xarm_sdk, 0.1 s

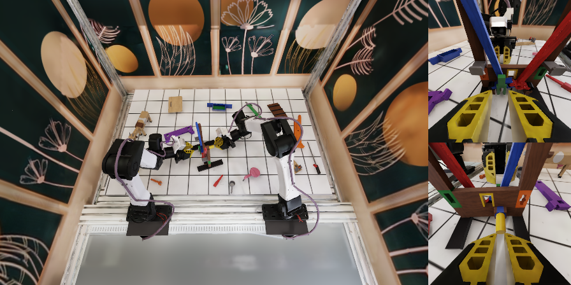R 335 -3 41, -27 86 -43, 95 30 -1, 9. L 298 125 71, 31 -91 -26, -95 -32 0, 21. Camera -182 3 951, 51 1 -86, -1 -100 -1
right.set_servo_cartesian([335.1, -3.0, 40.7, -178.9, -64.7, 106.4])
right.set_gripper_position(87)
left.set_servo_cartesian([297.9, 125.1, 70.9, 179.0, -74.7, -70.3])
left.set_gripper_position(194)

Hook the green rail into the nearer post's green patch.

right.set_servo_cartesian([335.1, -3.0, 40.9, -179.0, -64.7, 106.5])
right.set_gripper_position(83)
left.set_servo_cartesian([295.0, 123.9, 73.1, 179.5, -75.0, -71.6])
